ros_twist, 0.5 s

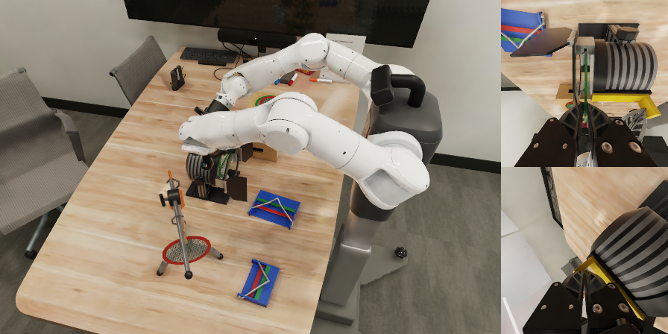R 623 -46 227, 36 78 -50, -64 -18 -75, 0. L 515 -10 232, -1 -62 -78, 100 -1 0, 4. Camera 182 810 1042, 19 -67 -71, -96 -27 0

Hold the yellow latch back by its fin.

right_twist: {linear: {x: 0.000, y: 0.000, z: 0.000}, angular: {x: 0.00, y: 0.00, z: 0.00}}
right_gripper: {position: 0.000}
left_twist: {linear: {x: -0.001, y: -0.001, z: -0.078}, angular: {x: 0.00, y: 0.00, z: 0.00}}
left_gripper: {position: 0.000}
